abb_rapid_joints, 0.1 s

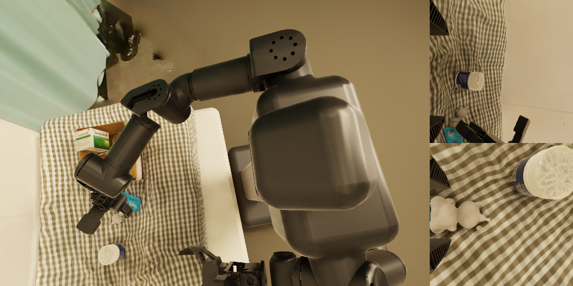R joints -74 -6 81 -54 -53 60 19, 575 22 37, 21 31 -93, 83 -56 0, 63. L joints 46 12 7 -148 12 22 -3, 366 229 177, 96 -15 -24, -15 -99 1, 94. Camera 208 31 953, -4 -22 -97, -99 17 0
T_ROB_R: MoveAbsJ [-73.5,-6.1,80.7,-53.8,-52.6,60.3,19.0], vmax, fine, tool0;
T_ROB_R: g_MoveTo 63.2;
T_ROB_L: MoveAbsJ [45.5,11.7,7.0,-147.9,11.7,21.9,-2.9], vmax, fine, tool0;
T_ROB_L: g_MoveTo 94.4;

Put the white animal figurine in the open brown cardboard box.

T_ROB_R: MoveAbsJ [-73.1,-5.2,81.4,-51.9,-51.9,59.1,19.7], vmax, fine, tool0;
T_ROB_R: g_MoveTo 64.3;
